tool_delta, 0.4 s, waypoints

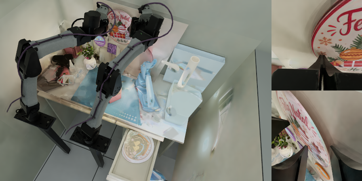R 39 613 800, -47 18 86, 88 16 44, 39. L -109 660 851, 34 24 91, 93 3 -35, 0. Camera 958, 8 84 54, 100 -9 0

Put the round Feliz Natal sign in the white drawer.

R514489502500502497461 L500498515498504498500
